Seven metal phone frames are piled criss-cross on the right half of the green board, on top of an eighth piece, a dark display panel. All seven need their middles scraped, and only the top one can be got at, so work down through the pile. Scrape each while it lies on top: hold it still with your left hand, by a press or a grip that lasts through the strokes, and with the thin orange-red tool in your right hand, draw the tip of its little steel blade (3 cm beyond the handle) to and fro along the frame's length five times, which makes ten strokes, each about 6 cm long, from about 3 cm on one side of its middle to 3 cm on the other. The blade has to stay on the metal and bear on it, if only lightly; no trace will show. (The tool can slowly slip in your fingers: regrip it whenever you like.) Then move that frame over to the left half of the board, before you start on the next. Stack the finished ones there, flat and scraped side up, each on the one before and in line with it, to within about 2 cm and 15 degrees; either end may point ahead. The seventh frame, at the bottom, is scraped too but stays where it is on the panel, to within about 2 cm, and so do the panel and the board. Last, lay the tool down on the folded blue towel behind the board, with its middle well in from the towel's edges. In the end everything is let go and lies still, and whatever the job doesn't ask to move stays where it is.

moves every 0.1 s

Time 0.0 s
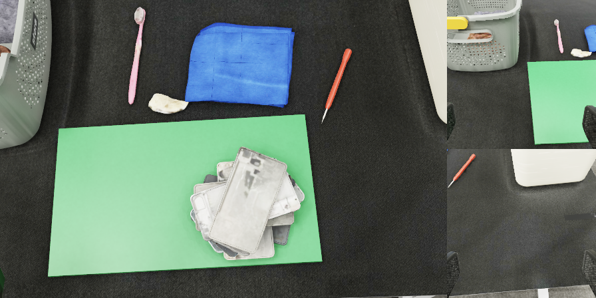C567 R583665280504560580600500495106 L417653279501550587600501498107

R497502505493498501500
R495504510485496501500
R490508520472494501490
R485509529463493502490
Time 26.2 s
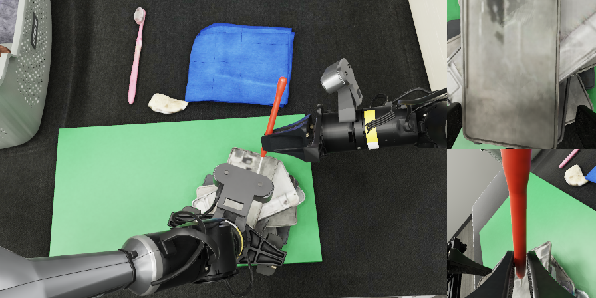C567 R508687333405531504526570567011 L497703301511594531593501464094

hold
hold
hold
R500506499 L500501499500500500470
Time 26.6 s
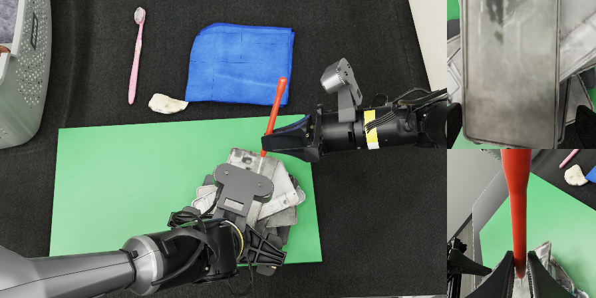C567 R508687333405531505526570567011 L497703301511594531593501464088

R499511498 L500501499500500500470
R499510498 L500500499500500500483
R500510497 L498502500500500501490
R501510497 L498502500500500501490
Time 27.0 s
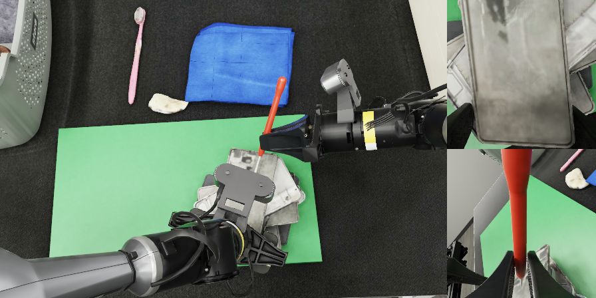C567 R507687333404529505525570567011 L498702301512594532593501464076

R502509497 L498502499500500501490
R502509498 L498503499
R502508498 L498502500
R502507498 L498502500
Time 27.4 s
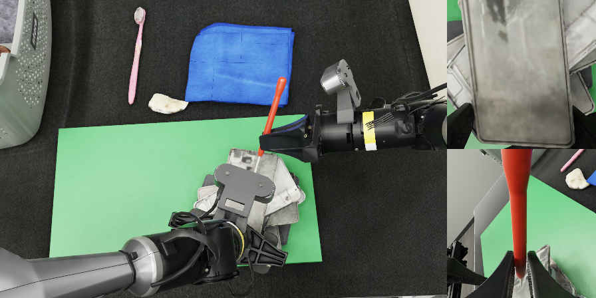C567 R507687333404529505525570567011 L498702301512594532593501464076

R502507499 L498502500
R503500501 L498502500500500501520
R503492503 L498502500500500501520
R503493503 L498502499499500501513
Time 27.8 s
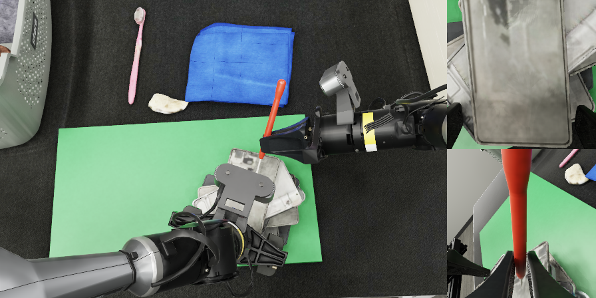C567 R508688332405530504525570566011 L497702301511594532593501463094

R504486509 L499495499
R506480516 L499488499
R505481515 L499485499
R504482513503502502490 L500483500
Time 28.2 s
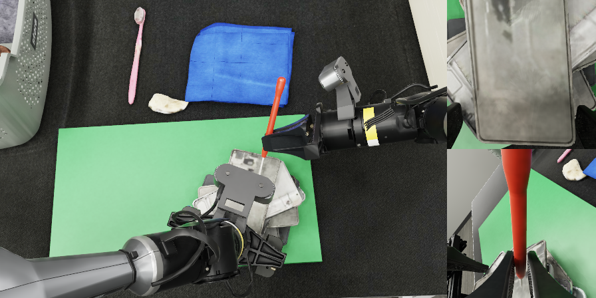C567 R509688333406533502527571566011 L497702300510595531593502463094

R503482510503502503490 L502480501
R501482509503502503490 L504477502
R501482508503501503490 L505475503502500497500
R501482508503501503490 L506477504502500496500
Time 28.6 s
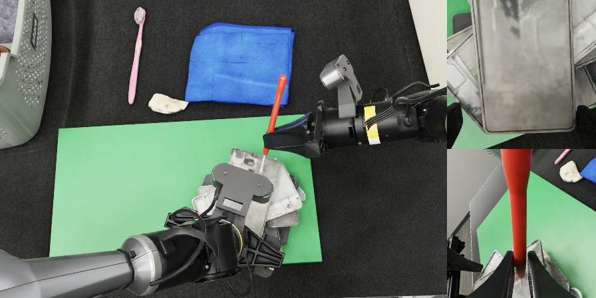C567 R509688334406534503527570566011 L496701300508595529593503464094

R500483507502501503490 L506479504502501496500
R500488504 L507481504502501497500
R499492501 L506481504503501497500
R499496499 L506482504503501497500
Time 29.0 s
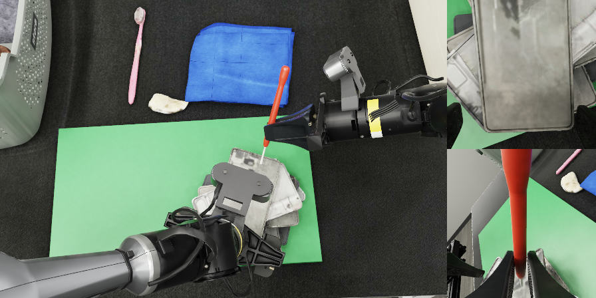C567 R509685336405532504527569567011 L496700300508595529593503465094

R499498499 L506482504502501497500
L506485503502501497500
L504490502
L501496500
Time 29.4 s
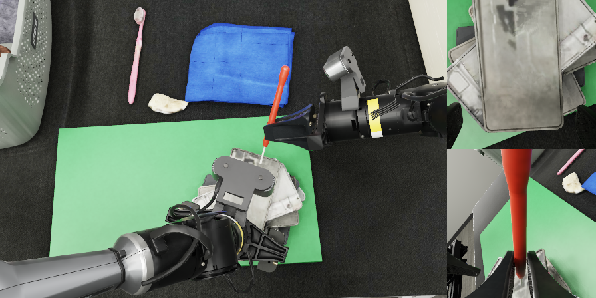C567 R509684336405532504526570567011 L497696301511594531593501464094

hold
hold
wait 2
R497503497 L501506500500497500500
R495507495 L502510500500495500500
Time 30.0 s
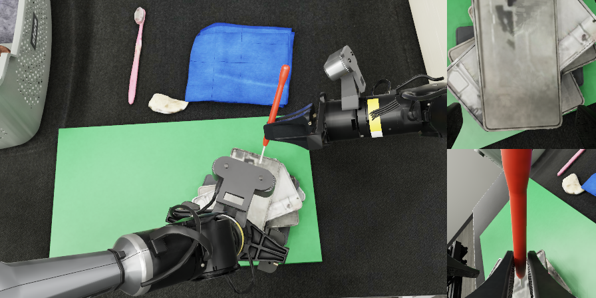C567 R509684336405531505526570567011 L497696301511594531594500465094

R496507495 L501510500500495500500
R495510493 L500513501500495501500
R494512492 L500514502500496501500
R494513492 L501515502500496501500
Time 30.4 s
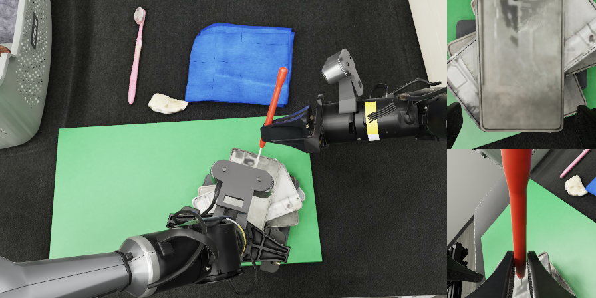C567 R508684335405530505525569568011 L497698300509594532595501470094

R495513493 L501513502500497501500
R497513495 L502513501
R499512496 L503513501
R499511497 L503513501
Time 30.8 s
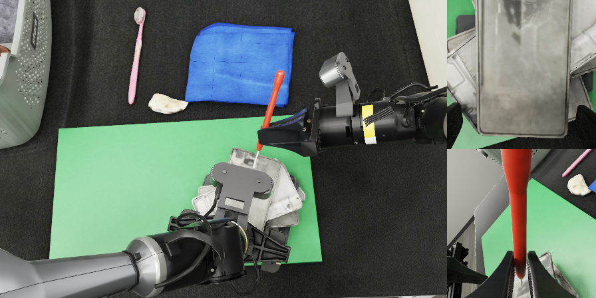C567 R507685334405529505525569568011 L497701300508595532596501472094

R499511497 L502511501
R499511497 L501509501
R500509497 L500509500
R500506498 L500509500
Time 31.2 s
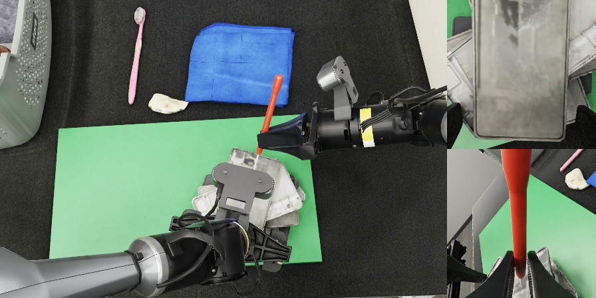C567 R507687333405531505526569567011 L498701301508594532596501472094

R500502499 L500509500
L500509500
L499508500
L499506499
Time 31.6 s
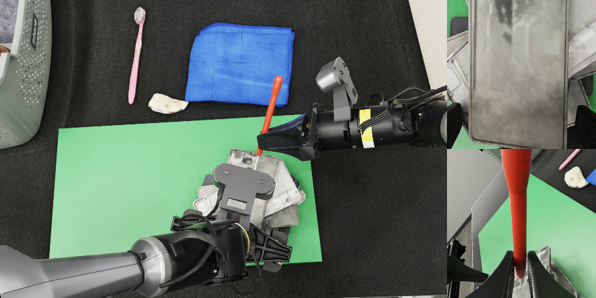C567 R507687333405531505526569567011 L498702301508594532596501472094

L499504499
L499502499
L500502499
hold
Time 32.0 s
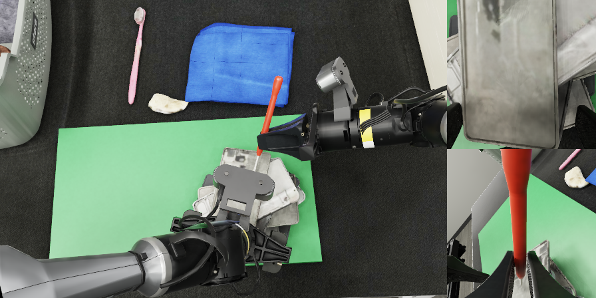C567 R507687333405531505526569567011 L498703301508594532596501472094

hold
hold
R500506499 L500501500500499500470
R500512498 L500501500500499500470
R500511498 L500500500500500500483
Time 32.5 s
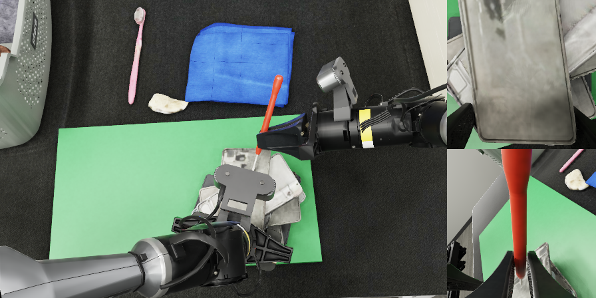C567 R506687334405530506526570567011 L498702301509594533596501472075

R500511497 L498502500499499501490
R501510497 L498502500499499501490
R501510497 L498503500500499501490
R501510497 L498502500
R501510497 L498502500
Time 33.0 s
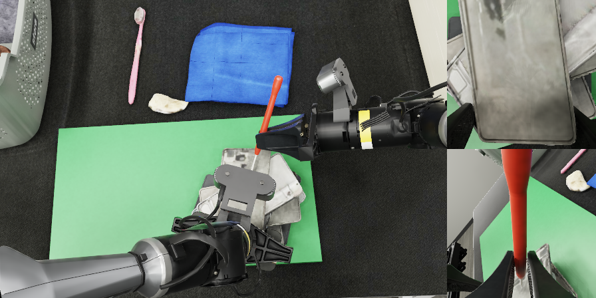C567 R506687333404529506525570567011 L498702301509594533596501472075

R501509498 L498503500
R502509498 L498502500
R502508498 L498502500
R502508498 L498503500
R502500501 L498503500499499501520
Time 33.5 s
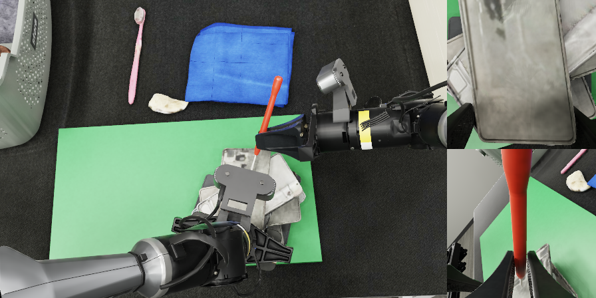C567 R506687333404529506525570567011 L498702301509594533596501472078

R503493503 L498502500499499501520
R503493503 L498502500499500501514
R504487510 L497495500
R505482516 L498487500
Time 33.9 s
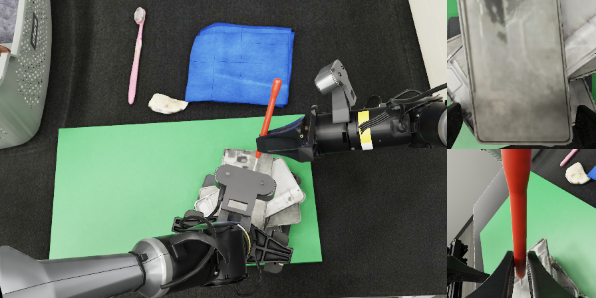C567 R506688333405531504526571565011 L498703301509594533596501471094

R504482515 L498485500
R504483513 L499483500
R502483511502502502490 L500480501
R502483510502502503490 L501478502
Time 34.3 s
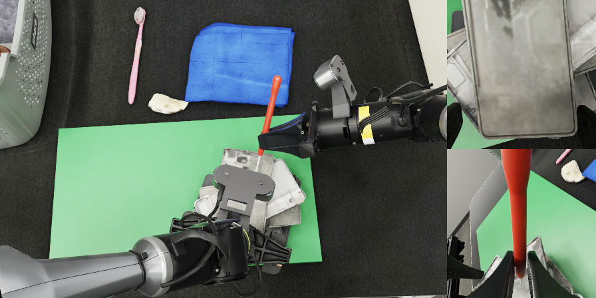C567 R507689334406534502527570566011 L497702300506595531596503473094

R501482509502502503490 L502476503
R501481509502501504490 L503478504502501497500
R500483507502501503490 L504480504503501497500
R500487504502500503490 L504481504503501497500
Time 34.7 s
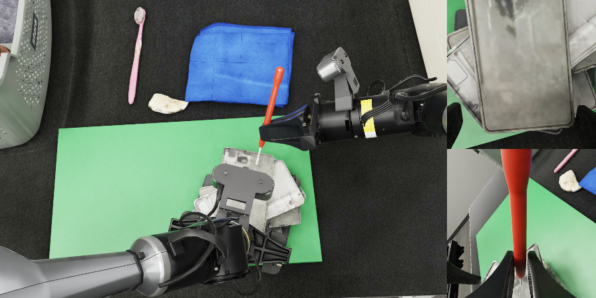C567 R508686336406533504528569566011 L497701300506595530596502473094

R499492500 L504482504503501498500
R499496499 L504482504503501498500
L504482504503501498500
L504484504502501498500
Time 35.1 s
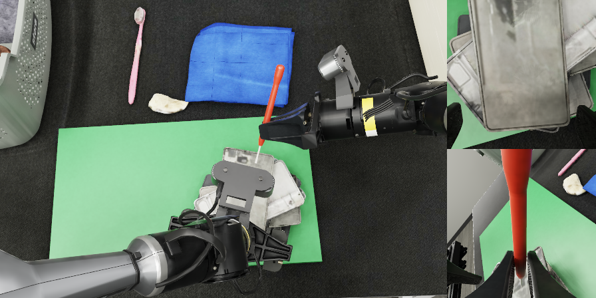C567 R507685336405532504526570567011 L498698300507595531596502473094

L503490502
L501495501
hold
hold
